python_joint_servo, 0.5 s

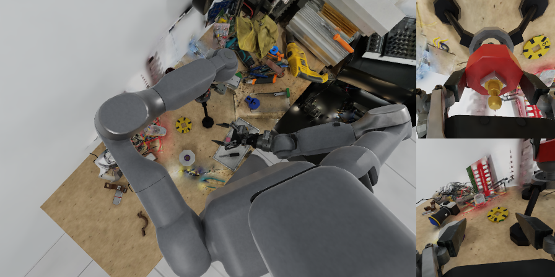R joints -45 27 -55 120 40 22 18, 289 8 129, 58 78 -25, 76 -62 -19, 78. L joints -42 -86 87 -86 -13 31 70, 483 -6 174, 17 19 -97, -72 69 1, 70. Camera 172 95 1094, 11 -5 -99, -39 -92 0
right.servo_j([-0.782, 0.466, -0.959, 2.100, 0.698, 0.378, 0.318])
right.gripper.move(0.078)
left.servo_j([-0.734, -1.494, 1.513, -1.498, -0.234, 0.541, 1.221])
left.gripper.move(0.070)

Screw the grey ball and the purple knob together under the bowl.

right.servo_j([-0.716, 0.536, -0.986, 1.997, 0.625, 0.310, 0.155])
left.servo_j([-0.734, -1.494, 1.512, -1.499, -0.235, 0.541, 1.221])
left.gripper.move(0.030)
